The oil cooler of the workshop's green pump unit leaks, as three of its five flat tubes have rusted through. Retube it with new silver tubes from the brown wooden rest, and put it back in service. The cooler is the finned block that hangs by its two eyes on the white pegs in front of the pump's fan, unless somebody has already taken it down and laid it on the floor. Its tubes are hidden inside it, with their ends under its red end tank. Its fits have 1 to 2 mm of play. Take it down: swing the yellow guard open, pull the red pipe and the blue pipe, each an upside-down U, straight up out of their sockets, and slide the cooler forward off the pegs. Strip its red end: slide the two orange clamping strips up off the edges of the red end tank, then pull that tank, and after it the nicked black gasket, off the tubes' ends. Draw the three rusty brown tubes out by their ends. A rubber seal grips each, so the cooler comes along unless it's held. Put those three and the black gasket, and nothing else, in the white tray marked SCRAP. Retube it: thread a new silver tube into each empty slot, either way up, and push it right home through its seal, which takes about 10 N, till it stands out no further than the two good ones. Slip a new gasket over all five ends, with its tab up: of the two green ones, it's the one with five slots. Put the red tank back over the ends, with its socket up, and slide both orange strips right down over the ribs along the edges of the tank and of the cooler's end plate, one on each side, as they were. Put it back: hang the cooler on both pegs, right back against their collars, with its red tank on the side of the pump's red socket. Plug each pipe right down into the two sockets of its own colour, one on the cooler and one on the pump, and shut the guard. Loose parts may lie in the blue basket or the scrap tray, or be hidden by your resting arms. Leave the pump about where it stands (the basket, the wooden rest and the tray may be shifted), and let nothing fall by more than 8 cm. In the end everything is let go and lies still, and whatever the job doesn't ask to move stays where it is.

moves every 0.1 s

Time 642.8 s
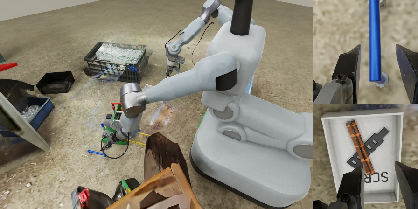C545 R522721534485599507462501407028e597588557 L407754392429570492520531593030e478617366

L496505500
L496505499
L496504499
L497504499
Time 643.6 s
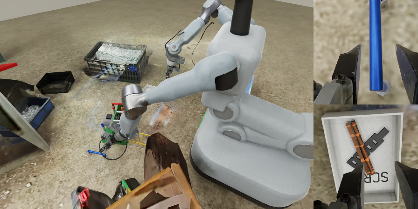C545 R522721534485599507462501407028e597588557 L405757392429570492520531593030e479620368

L497504500
L497504500500500501500
L497504500
L498504499
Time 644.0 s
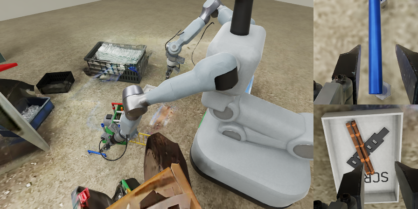C545 R522721534485599507462501407028e597588557 L404759392428569492520531593030e479622368

L498502499
hold
hold
hold
L497504501
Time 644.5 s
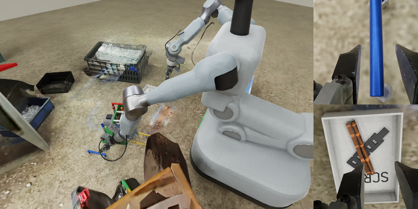C545 R522721534485599507462501407028e597588557 L403759392428569492520531593030e479623368

L493506500499501500500
L491506499
L492505498
L493505498
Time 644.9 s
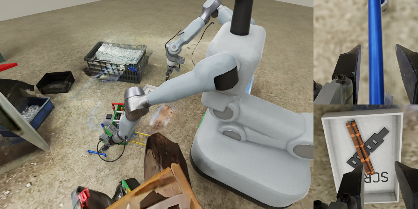C545 R522721534485599507462501407028e597588557 L401762392428569492521532592030e480626370

L494505499
L494504499
L495504499
L495503499
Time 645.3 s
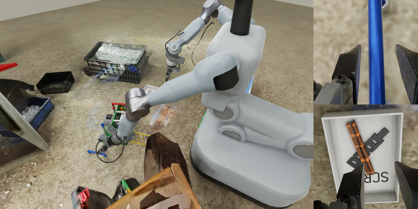C545 R522721534485599507462501407028e597588557 L399764392428569492521532592030e481628371

L496503499
L496503499
L496503499
L496503499
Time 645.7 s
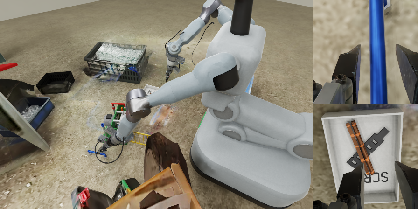C545 R522721534485599507462501407028e597588557 L397765391428569492521532592030e482630372

L496503500
L497503499
L497503499
L496503499
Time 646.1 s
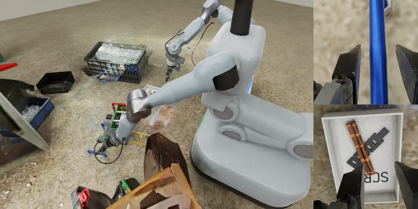C545 R522721534485599507462501407028e597588557 L396766391428569492521532592030e483631373

L496503499
L496503499
L498502499
L499501500499500500471
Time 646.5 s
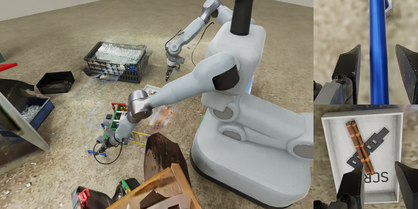C545 R522721534485599507462501407028e597588557 L395767391428569492521532592025e484633374

L500500500499500500471
L500500500499500501481
L500500499500500501488
L500500499500500500487
